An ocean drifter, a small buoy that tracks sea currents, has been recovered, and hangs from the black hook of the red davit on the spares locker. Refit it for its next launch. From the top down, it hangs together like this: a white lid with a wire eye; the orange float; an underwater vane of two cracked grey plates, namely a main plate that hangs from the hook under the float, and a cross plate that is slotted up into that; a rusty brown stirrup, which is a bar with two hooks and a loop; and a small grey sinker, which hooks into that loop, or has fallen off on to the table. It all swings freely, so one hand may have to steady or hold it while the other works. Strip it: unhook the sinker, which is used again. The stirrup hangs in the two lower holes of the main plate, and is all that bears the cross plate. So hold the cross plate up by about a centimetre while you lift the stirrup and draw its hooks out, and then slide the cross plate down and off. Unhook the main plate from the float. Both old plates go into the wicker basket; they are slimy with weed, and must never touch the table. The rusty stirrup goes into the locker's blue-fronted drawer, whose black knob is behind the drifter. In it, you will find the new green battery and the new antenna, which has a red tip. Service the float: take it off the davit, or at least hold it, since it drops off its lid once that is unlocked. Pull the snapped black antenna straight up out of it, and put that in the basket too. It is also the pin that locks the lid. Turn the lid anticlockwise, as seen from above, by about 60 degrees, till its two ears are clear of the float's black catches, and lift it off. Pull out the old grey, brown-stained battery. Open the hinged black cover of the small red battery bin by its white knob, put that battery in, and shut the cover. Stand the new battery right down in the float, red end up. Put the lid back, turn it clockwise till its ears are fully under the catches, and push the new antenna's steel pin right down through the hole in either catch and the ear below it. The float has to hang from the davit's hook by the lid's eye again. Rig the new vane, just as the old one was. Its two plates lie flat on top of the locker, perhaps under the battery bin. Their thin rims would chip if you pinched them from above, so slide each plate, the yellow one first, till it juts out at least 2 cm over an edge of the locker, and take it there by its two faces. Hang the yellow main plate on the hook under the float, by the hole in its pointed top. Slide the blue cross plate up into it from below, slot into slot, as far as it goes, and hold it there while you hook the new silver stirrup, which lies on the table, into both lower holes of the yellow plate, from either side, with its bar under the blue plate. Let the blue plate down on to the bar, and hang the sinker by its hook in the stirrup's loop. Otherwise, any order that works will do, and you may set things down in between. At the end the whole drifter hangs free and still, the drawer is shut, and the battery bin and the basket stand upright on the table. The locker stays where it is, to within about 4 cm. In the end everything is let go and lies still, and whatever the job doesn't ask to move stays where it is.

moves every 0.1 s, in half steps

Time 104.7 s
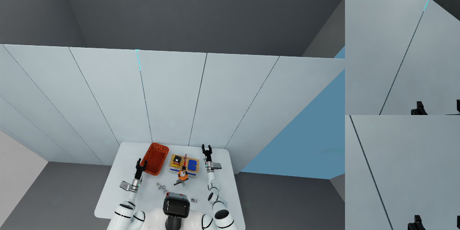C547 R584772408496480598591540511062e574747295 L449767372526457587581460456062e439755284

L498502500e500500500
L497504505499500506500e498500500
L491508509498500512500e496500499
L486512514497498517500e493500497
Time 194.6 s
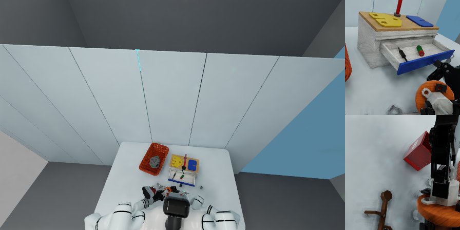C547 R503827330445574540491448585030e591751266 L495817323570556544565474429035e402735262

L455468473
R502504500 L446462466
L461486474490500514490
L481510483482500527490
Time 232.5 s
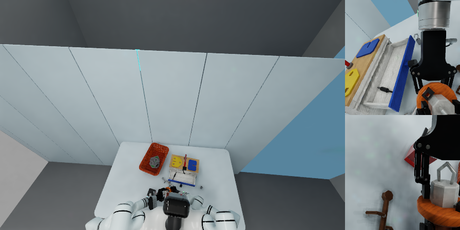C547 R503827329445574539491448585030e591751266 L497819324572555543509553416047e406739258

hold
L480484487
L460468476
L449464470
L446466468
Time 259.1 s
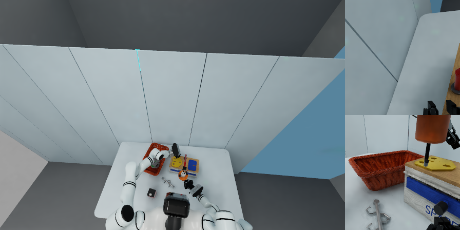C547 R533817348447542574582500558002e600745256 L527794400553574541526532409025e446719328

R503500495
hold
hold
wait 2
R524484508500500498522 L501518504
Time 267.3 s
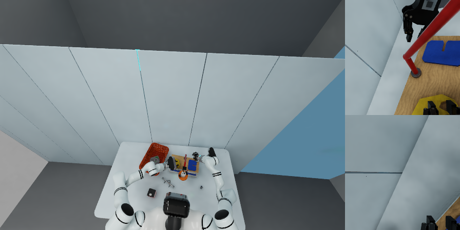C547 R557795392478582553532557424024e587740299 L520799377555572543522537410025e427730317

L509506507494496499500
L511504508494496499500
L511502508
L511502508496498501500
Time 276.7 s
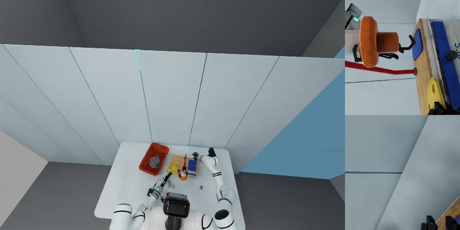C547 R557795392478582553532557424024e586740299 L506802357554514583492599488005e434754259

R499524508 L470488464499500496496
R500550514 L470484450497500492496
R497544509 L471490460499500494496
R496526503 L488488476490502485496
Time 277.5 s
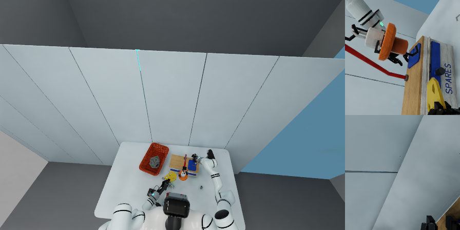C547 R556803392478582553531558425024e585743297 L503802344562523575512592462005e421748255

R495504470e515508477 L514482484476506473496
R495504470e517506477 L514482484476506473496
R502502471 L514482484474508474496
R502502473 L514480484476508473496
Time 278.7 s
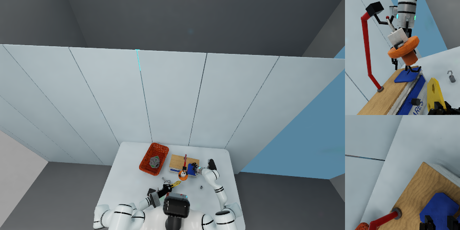C547 R553799369478582553532557424029e591748280 L510800331581526553537546420005e408741274

R502500437 L509482494487504484496
R498504423 L511482492485504482496e500498512
R500502447 L510482496492502487496e502502500
R500504447502502502500e511502442 L511482492492504485496
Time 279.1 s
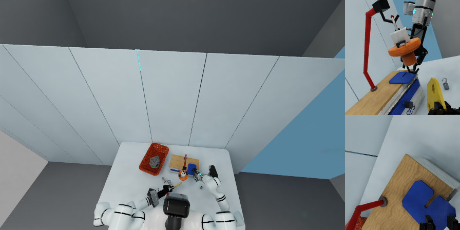C547 R552799357477582553531558425029e592750269 L512800329584524548539533414005e407741277

R498502438506502501500e511498417 L514480488482504477496
R505506443504500501500 L513480492487504482496
R508508474517502507500 L515478490485504480496
R505510493530504511500 L518478483476506473496e509506509
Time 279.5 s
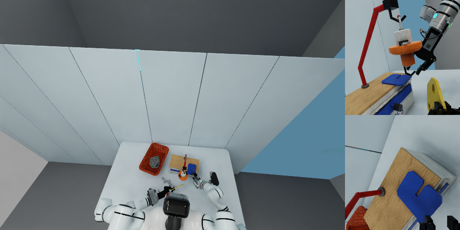C547 R551799350474574562530567432029e593749253 L513800326589520542540514409005e409741281

R509516491535508515500 L530478499478506475496e520514511
R511518492535508515500 L544474511487506480496
R513518492526506512500 L548472525496504486496
R515516494517504507500 L543474530501502492496
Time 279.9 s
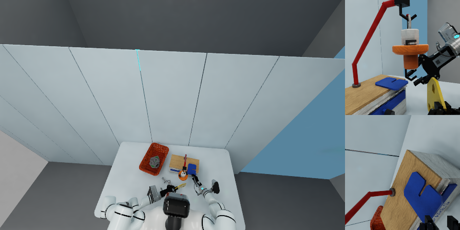C547 R551801349470556577521583448029e591744235 L520798328591516538538501407005e413743285

R510508498515502506500 L535478529
R506508497513502504500 L528480524e514510498
R506506497511502502500 L524480521e511510494
R504504497 L516484510
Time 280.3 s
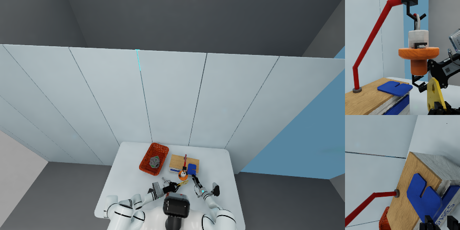C547 R552802349469548582518588455029e593742234 L524797333591516538538500408005e416745286

R504508499517502505500 L511484502
R502510500530502511500 L506484501
R510512496519500507500 L506484501
R509504505523500506500 L506482501
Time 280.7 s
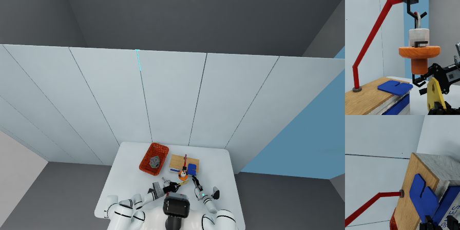C547 R552803349467533589511594469029e596742238 L525797333591516538538500408005e416745286

R503504506532502511500 L506482501
R500514500536502510500 L504486499
R497506505538502512500 L502494500e500504488
R490502504524500508500 L502496500e500504486
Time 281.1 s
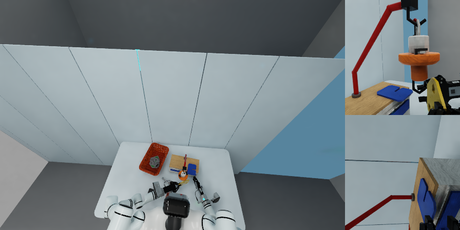C547 R554806349468510594503600491029e591749248 L525795333592513537538500407005e416745285

R485496504509498503500
R490494504
hold
hold
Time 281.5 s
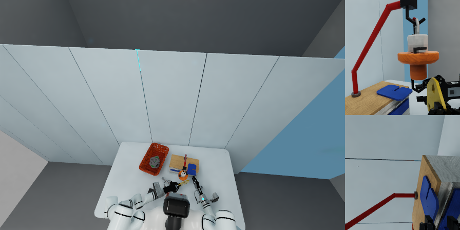C547 R552805349467507594502600493029e589750250 L525795333592514537538500407005e416745285

hold
hold
hold
hold
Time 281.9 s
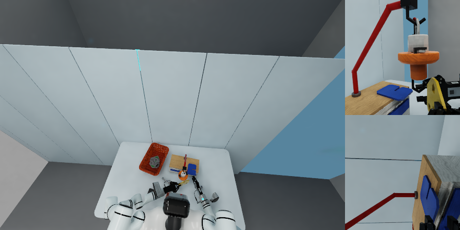C547 R552805349467507594502600493029e589750250 L525795333592514538538500407005e416746285

R495502519 L496500511
R490504536 L491500518
R488502540 L491500522
R490500528 L492500515500500502496
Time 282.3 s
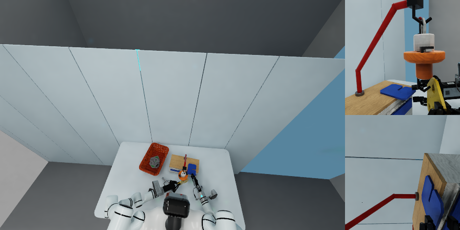C547 R550805355467507594503600493029e588752254 L524796335592514538538500407005e416745286

R494500523 L494502515
R497502521 L492504515
R497502519e501502522 L493502517
R496502515e503500520 L496500513
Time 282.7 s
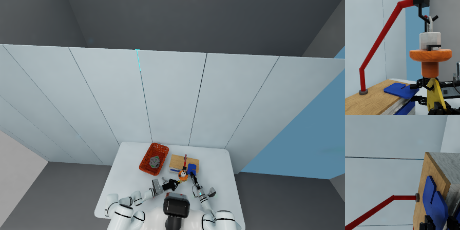C547 R549806358467507594502600493029e587752257 L523796338592514538538500407005e416745288

R498498512 L496500511
R503500508 L497506509
L497508507
L499510504
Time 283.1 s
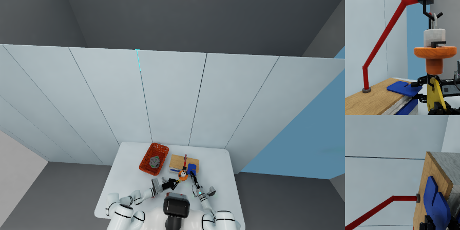C547 R549806360467507594503600493029e587752259 L522798340591515538538500408005e417745289

L502506502
R502498500500498500471 L502502500500500500520
R502500500500498500471 L502502498500500500520e501504492
R502500500500500500482 L500500500500500500516
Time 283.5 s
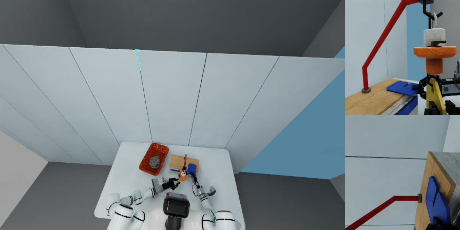C547 R549805360466506594502600494005e588752259 L523798340592514538538500408022e418745289

R500504500
R500506498
R502506498
R502506498
R502504498
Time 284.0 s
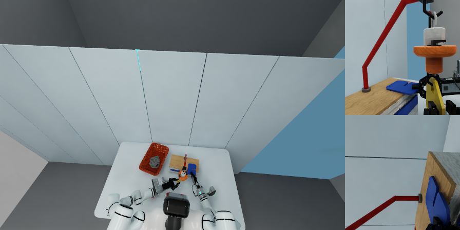C547 R548805360466506594502600494005e588752259 L523798340591514538538500408023e418745288

R502504498
R502504500
R502504500
R502504500
R500504500
R500504500
R502504500
R501492496 L472498488
R503480491 L444494478501502504500
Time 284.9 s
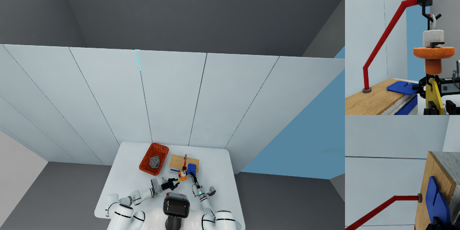C547 R548805359466507594502600493005e589752257 L519797338592514538538500407023e416744288

R504472487 L431496476
R513478466 L448504492502502514506
R521484442 L466512505504502524506
R526492431 L474512512506504525500
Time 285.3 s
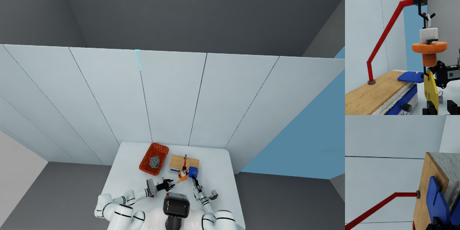C547 R551803351466509594503600491005e592749250 L510798337590524536536506407028e407738287

R518488459 L481508509504502515500
R512492462505498493496 L480512511506504523500
R511494452508494485496 L474516514507506533500
R504504459506490475496 L461516524510506539500
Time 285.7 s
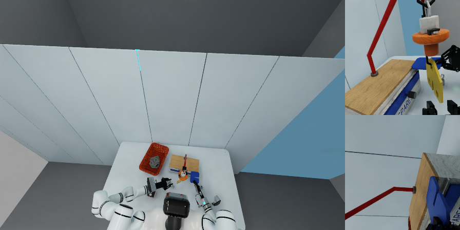C547 R553805341464511593511599493005e594747245 L506801340585539535531516406028e402731290

R496508476507488468496 L461518522511506541500
R490504487509488466496 L463518522511506541500
R490504489509488466496 L463518522510506539500
R490502489509488466496e518488497 L463518522508506539500
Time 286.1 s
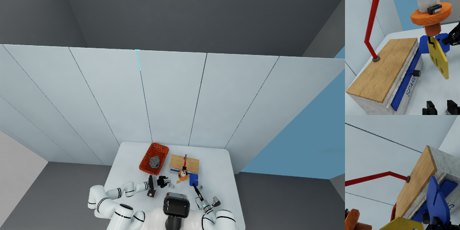C547 R551809337460518590537593498005e595745243 L498805344572559535521530407028e399724295

R490502489509486466496e520488497 L465516522509508541500
R489502492507486467496 L469516521510508539500
R491502493509488466496 L469516521510506539500
R488504490507488467496 L475518518506510538500
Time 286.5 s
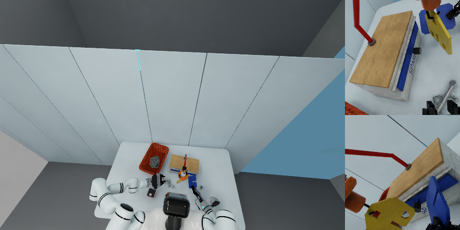C547 R549813334457526586560580506005e597743241 L491809348555575536507539408028e402717304

R490506489507488467496 L483518519503516534500
R488504490507488467496 L487518520499524531500
R488506490507488467496 L491518520494528529500
R488502490509488468496 L496512527492528528500
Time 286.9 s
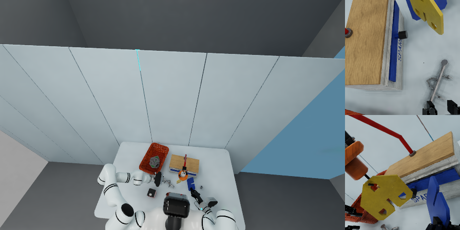C547 R547817331457535583578561514005e597742237 L487815350541588525483534408028e413706320

R491504491509488466496 L504512528492528526500
R487504492507488467496e496494486 L509510529494530525500e575476541
R485502494507488468496e494496487 L510518513488524524500
R487502494507488468496 L505524507486522525500
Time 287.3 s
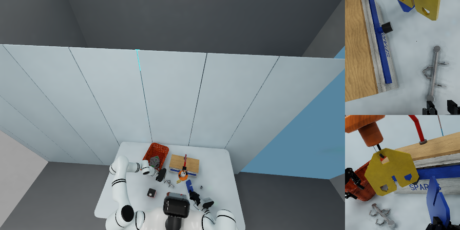C547 R546820328459544580589538524005e595741233 L486818355527595513457524413028e429700329

R489504494509488466496 L508522511488524526500
R483504493509490468496 L505524507488524526500e556550507
R487504494507490468496 L505524505488526526500e561560501
R483502497507490468496e471502480 L499522494490514516500
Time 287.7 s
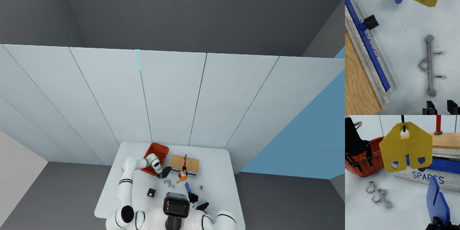C547 R544824324464552578593512534005e588741228 L486822358511599503440509421028e440707331

R482500501509488468496e465504483 L504510487495504505500
R465496522506496485496 L503502495
R460490541505500493496 Le491518493
R457482545506500499496 Le489522494
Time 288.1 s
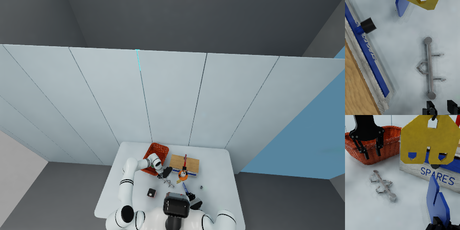C547 R538826326467555577592501539005e580743227 L486822358510599502439508421028e441709331

R467482538506500501496 L497504496
R475482534506502501496
R483482533 L505498503
R485482531e496510513
